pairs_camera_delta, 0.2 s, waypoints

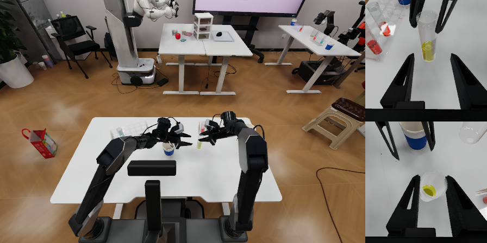R 103 87 846, -81 24 53, 22 -72 66, 30. L 38 104 844, 93 17 33, 10 74 -67, 45. Camera 856, 2 -67 -74

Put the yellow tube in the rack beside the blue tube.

R: position x=-9 y=+6 z=-2 rotation rx=+0.0 ry=-2.0 rz=-2.3 grip=-6 | L: position x=+0 y=+0 z=+0 rotation rx=+0.0 ry=-0.4 rz=-0.2 grip=-1
